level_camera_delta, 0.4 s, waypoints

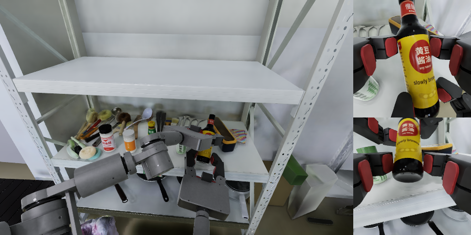R 147 559 613, 19 3 98, 96 21 -20, 51. L 168 503 701, 54 46 71, 80 -2 -60, 45. Base. Camera 625, 1 50 87, 100 -1 0

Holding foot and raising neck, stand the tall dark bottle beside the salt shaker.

R506499518499500497493 L504488511503501499497 B500500500
